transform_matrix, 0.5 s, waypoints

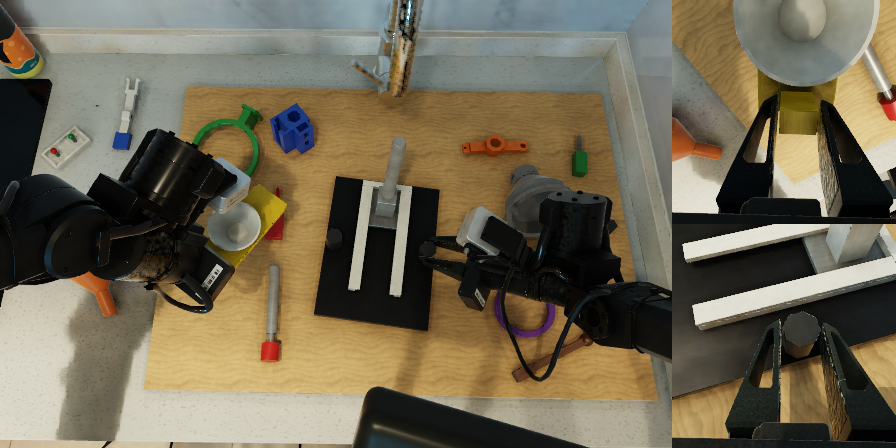R 432 -6 46, 15 85 -51, 98 -18 0, 21. L 322 254 127, 25 -7 -97, -36 -93 -3, 20. Camera 194 62 706, 34 10 -93, 27 -96 0
right matrix: 0.092 0.984 0.153 0.432 0.499 -0.179 0.848 -0.006 0.862 -0.002 -0.508 0.046; gripper: 0.021
left matrix: 0.898 -0.360 0.252 0.322 -0.355 -0.932 -0.068 0.254 0.260 -0.028 -0.965 0.127; gripper: 0.020

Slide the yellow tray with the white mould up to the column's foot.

right gripper: 0.007
left matrix: 0.939 -0.226 0.261 0.298 -0.220 -0.974 -0.050 0.184 0.265 -0.011 -0.964 0.126; gripper: 0.006
